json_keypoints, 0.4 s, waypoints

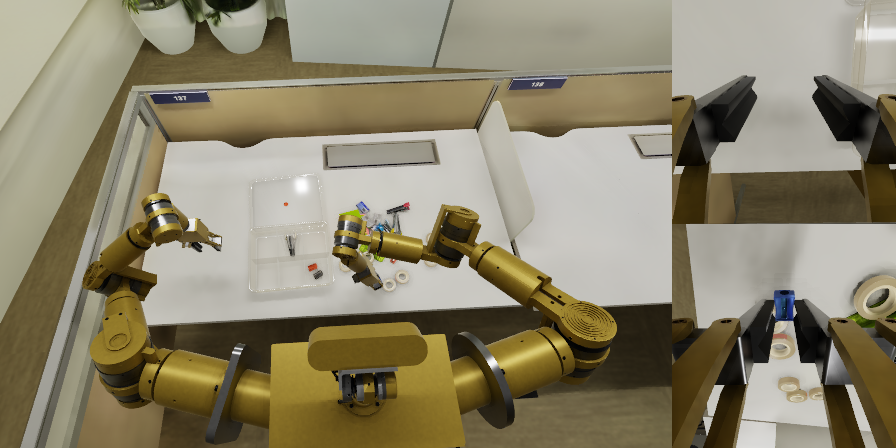R 323 -116 57, 11 -33 -94, 95 32 0, 16. L 432 443 152, 13 -1 -99, -1 -100 1, 50. Camera -86 43 1266, 46 -2 -89, -5 -100 -1
{"right": {"points": [309.1, -77.0, 170.1, 305.3, -122.2, 57.5, 339.7, -110.4, 57.5]}, "left": {"points": [416.2, 444.6, 271.0, 431.8, 408.1, 152.5, 432.5, 478.5, 151.8]}}

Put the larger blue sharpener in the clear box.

{"right": {"points": [312.3, -76.4, 191.8, 317.2, -118.7, 79.2, 336.1, -112.3, 79.4]}, "left": {"points": [416.5, 444.8, 271.0, 432.0, 407.7, 152.4, 432.7, 479.2, 151.7]}}
